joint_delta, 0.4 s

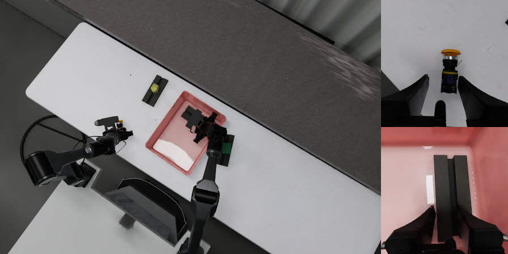R joints 22 142 -123 21 60 -74, 485 -24 28, 13 41 -90, 99 -2 13, 35. L joints -26 87 -31 40 39 -107, 240 274 41, 28 30 -91, 72 -69 -1, 51. Camera 251 -132 1303, 15 11 -98, 56 -83 0

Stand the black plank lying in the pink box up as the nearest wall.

R503508498499501500499 L500471435459522616501
